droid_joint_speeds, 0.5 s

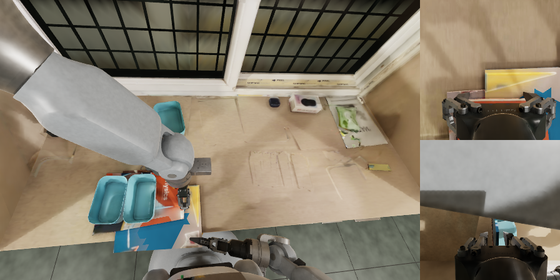R joints -97 56 -3 86 -111 25 54, 119 22 6, 25 97 0, 0 0 100, 30. L joints 146 80 -64 -110 -94 31 -2, 275 37 8, -7 -8 -99, -100 2 7, 102. Camera 147 13 654, 46 -10 -88, -8 -99 8

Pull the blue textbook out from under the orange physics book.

[0.00, 0.00, 0.00, 0.00, 0.00, 0.00, -0.01, 1.00, 0.00, 0.00, 0.00, -0.01, -0.03, 0.00, -0.03, 0.00]
